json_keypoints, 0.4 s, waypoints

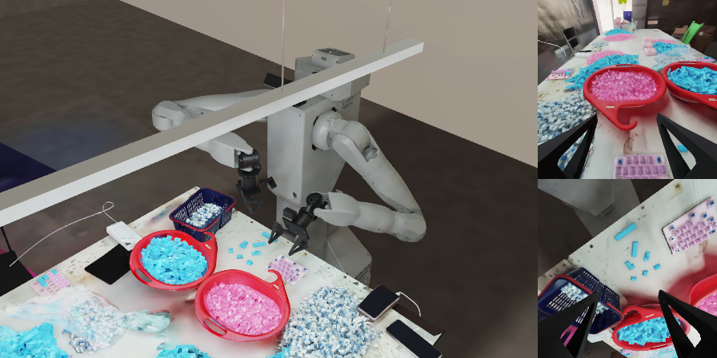R 351 14 193, 0 -1 -100, 50 87 -1, 89. L 442 254 188, 93 1 -36, 0 -100 -3, 89. Base. Head 0 55. Camera 1411 1082 1344, -61 -56 -56, -67 74 0
{"right": {"points": [350.8, 15.2, 312.9, 323.6, -32.8, 193.3, 378.0, 61.1, 192.5]}, "left": {"points": [330.4, 252.0, 231.0, 442.6, 199.3, 186.5, 442.2, 308.0, 189.5]}, "base": [0.0, 0.0, 0.000], "head": [0.000, 0.952]}

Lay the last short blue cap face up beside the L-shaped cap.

{"done": true}
